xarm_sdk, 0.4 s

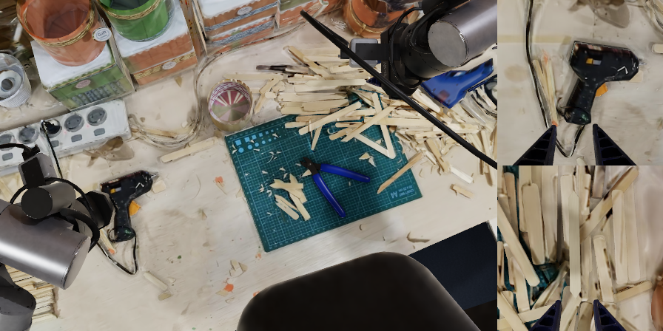R 450 -290 74, 21 35 -91, 95 -30 10, 27. L 343 230 131, 26 -8 -96, 18 -98 12, 31. Camera 152 31 1119, 19 -6 -98, -30 -95 0
right.set_servo_cartesian([450.2, -289.7, 73.7, 173.8, -23.1, 75.0])
right.set_gripper_position(223)
left.set_servo_cartesian([343.1, 230.5, 130.9, 172.6, -14.0, 12.0])
left.set_gripper_position(253)

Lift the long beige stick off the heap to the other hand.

right.set_servo_cartesian([454.9, -279.5, 49.6, 173.7, -23.1, 75.0])
right.set_gripper_position(222)
left.set_servo_cartesian([344.8, 211.8, 129.2, 170.5, -10.1, 19.3])
left.set_gripper_position(247)
